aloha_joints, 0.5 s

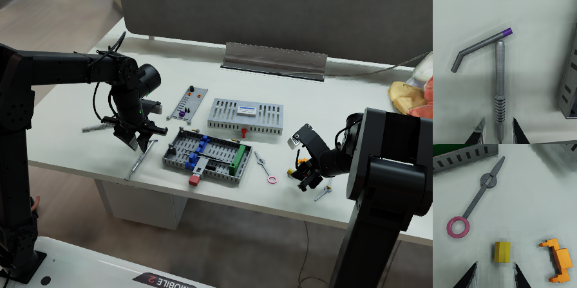R joints -2 107 65 -27 -37 -58, 396 -207 33, 28 59 -76, 90 -43 -1, 29. L joints -18 110 83 -62 0 -14, 347 202 40, 0 -3 -100, -3 -100 3, 23. Camera -213 -181 690, 68 21 -70, 30 -95 0
[-0.307, 1.919, 1.456, -1.080, 0.002, -0.251, 0.26, -0.040, 1.872, 1.140, -0.464, -0.639, -1.020, 0.32]

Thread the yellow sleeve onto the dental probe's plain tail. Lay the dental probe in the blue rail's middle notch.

[-0.311, 1.951, 1.406, -1.003, 0.002, -0.260, 0.27, -0.006, 1.916, 1.135, -0.378, -0.614, -0.967, 0.33]
